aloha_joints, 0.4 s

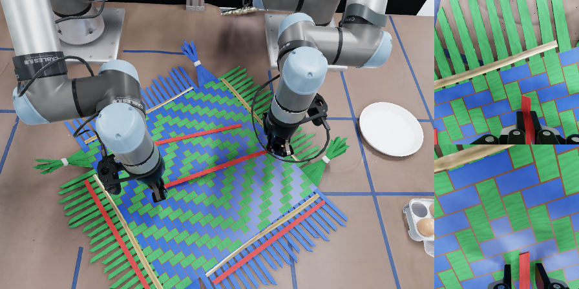R joints 103 -60 103 -133 -82 84, 545 -76 19, -5 14 -99, -95 -31 0, 27. L joints -94 -102 -124 -44 90 -112, 449 206 53, -1 0 -100, 95 31 -1, 8. Camera 870 14 802, -50 6 -87, 1 100 6
[-1.640, -1.777, -2.166, -0.766, 1.572, -1.959, 0.10, 1.790, -1.052, 1.800, -2.321, -1.433, 1.475, 0.31]

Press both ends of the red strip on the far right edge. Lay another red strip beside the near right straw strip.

[-1.641, -1.776, -2.162, -0.769, 1.572, -1.960, 0.00, 1.790, -1.052, 1.800, -2.321, -1.433, 1.475, 0.00]
